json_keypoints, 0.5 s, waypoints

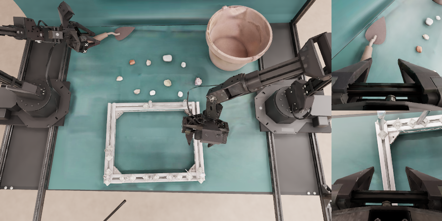R -157 -133 78, -56 9 -82, 9 99 4, 63. L 265 284 82, 35 -75 -56, -81 -55 22, 50. Camera -302 -6 895, 31 -1 -95, 2 -100 1
{"right": {"points": [-89.6, -143.9, 177.4, -160.4, -174.8, 76.6, -152.9, -92.0, 80.2]}, "left": {"points": [222.5, 374.2, 148.8, 236.6, 265.0, 89.6, 293.4, 303.6, 73.8]}}

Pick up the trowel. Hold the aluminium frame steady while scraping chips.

{"right": {"points": [-102.5, -139.1, 180.0, -163.1, -183.1, 77.5, -166.7, -100.4, 77.5]}, "left": {"points": [241.4, 398.4, 147.0, 256.2, 290.6, 85.5, 311.8, 330.2, 69.4]}}
